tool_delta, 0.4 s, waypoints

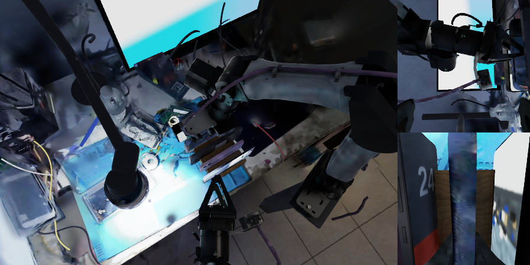R 32 683 257, -20 97 -14, -52 1 85, 13. L 36 558 85, 5 3 100, -1 100 -3, 89. Camera 762, 0 94 35, 100 0 0

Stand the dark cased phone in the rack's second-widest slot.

R499500504499500499487 L500501500500500500501
